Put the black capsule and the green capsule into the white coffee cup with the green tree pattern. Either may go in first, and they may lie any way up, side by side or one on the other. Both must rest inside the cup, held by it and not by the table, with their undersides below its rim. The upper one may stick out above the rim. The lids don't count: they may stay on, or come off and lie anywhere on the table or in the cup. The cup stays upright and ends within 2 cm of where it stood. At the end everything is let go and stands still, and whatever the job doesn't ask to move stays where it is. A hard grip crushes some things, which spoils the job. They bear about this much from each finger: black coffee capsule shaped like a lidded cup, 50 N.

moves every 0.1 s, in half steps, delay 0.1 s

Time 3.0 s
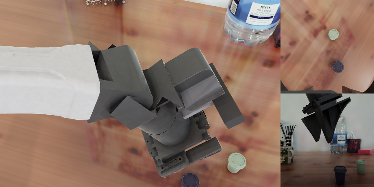C554 R516628306546588514526502404059

R519528475494510506500
R508522485494506506500
R503518489496504506500
R503518489496504506500
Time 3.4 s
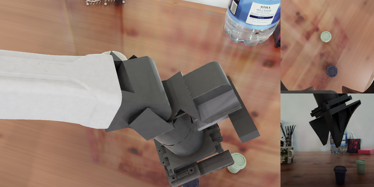C554 R518629304546588513524502403059

R501522489496504506500
R501522489494504506500
R501520489496504506500
R499512492
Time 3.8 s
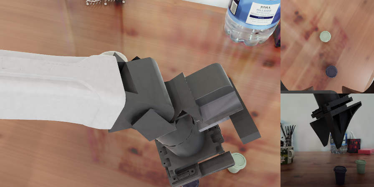C554 R518631303544589511524501403059

R500504494
hold
hold
hold
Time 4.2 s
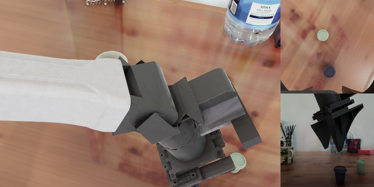C554 R518631302544589510522500403059

hold
R509508501499500503500
R519518500499500504500
R527544500497500511500
R528568497495500518500
R520572498496498520500
R510566499495498518500
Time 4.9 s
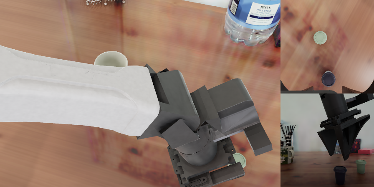C554 R523641302536593508521500402059

R500542500497496511500
R501524502498496507500
R501510502
R501504502
